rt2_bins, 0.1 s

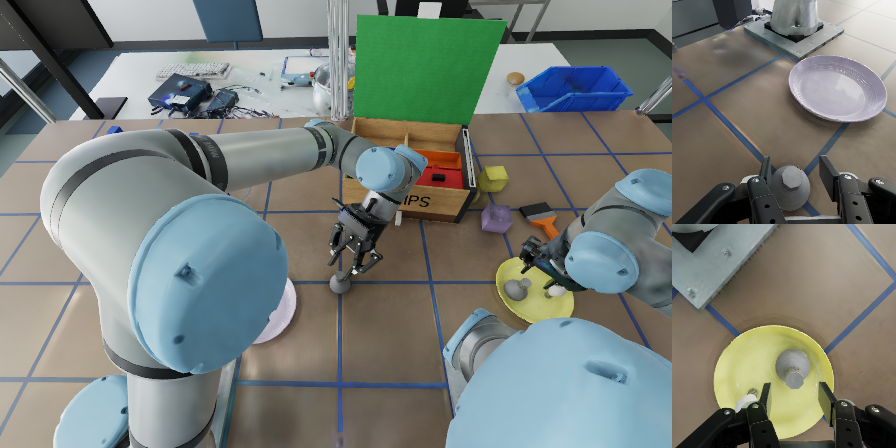R 280 -447 107, 0 0 -100, 70 71 0, 50. L 307 6 90, -50 50 -71, 70 71 0, 50. Camera 1 -5 750, 55 3 -83, 1 -100 -2

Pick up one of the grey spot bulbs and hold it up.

0 128 128 128 128 128 128 109 128 128 125 128 128 128 110
